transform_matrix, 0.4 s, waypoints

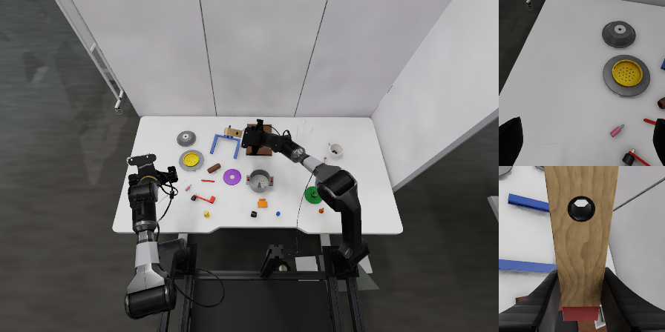R 467 65 167, 56 59 -59, 80 -19 57, 30. L 239 372 249, 65 19 -74, 26 -96 -2, 99. Camera -151 46 1043, 47 0 -88, 2 -100 1
right matrix: -0.220 0.801 0.556 0.467 0.785 -0.192 0.589 0.065 0.579 0.566 -0.587 0.167; gripper: 0.030
left matrix: 0.716 0.263 0.647 0.239 0.179 -0.965 0.193 0.372 0.675 -0.022 -0.738 0.249; gripper: 0.099

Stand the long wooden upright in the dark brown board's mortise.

right matrix: 0.121 0.493 0.861 0.563 0.373 -0.827 0.421 0.068 0.920 0.270 -0.284 0.166; gripper: 0.000
left matrix: 0.715 0.267 0.646 0.239 0.183 -0.963 0.196 0.372 0.675 -0.022 -0.737 0.249
